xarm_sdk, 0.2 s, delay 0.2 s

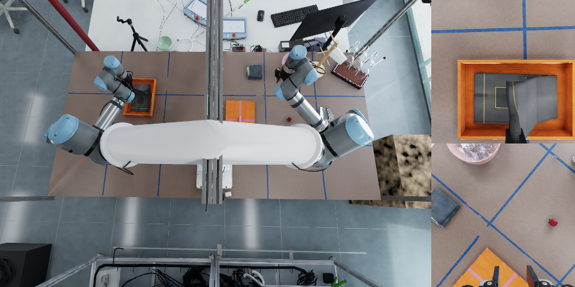R 513 -421 342, 0 1 -100, -77 -64 0, 39. L 549 586 204, 0 1 -100, 100 -4 0, 12. Camera -175 -30 1576, 23 1 -97, 1 -100 -1
right.set_servo_cartesian([513.3, -420.9, 341.7, -179.8, 0.4, -50.5])
right.set_gripper_position(382)
left.set_servo_cartesian([548.9, 586.1, 204.3, 179.9, -0.3, 87.8])
left.set_gripper_position(115)

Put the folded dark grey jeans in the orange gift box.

right.set_servo_cartesian([513.3, -420.8, 341.7, -179.7, 0.4, -50.6])
right.set_gripper_position(386)
left.set_servo_cartesian([467.7, 588.7, 59.4, 180.1, -0.7, 87.8])
left.set_gripper_position(4)
